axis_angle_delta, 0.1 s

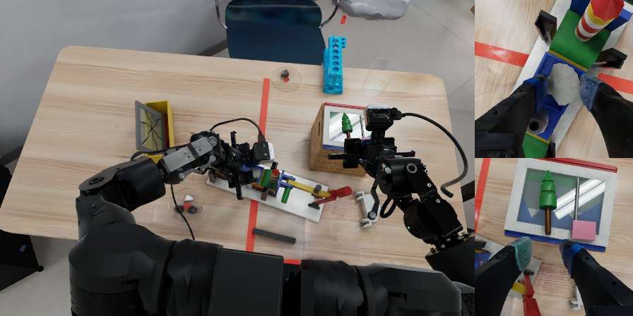R 334 -192 200, 64 11 -76, 17 -99 0, 27. L 286 21 73, 12 -50 -86, -97 -23 0, 31. Camera -6 22 863, 38 5 -92, 13 -99 0

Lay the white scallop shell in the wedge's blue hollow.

right position: 0.0 0.0 0.0; gripper: 2.6
left position: 0.5 0.1 -0.1; rotation: -0.32 -0.45 0.84 1.5; gripper: 0.0
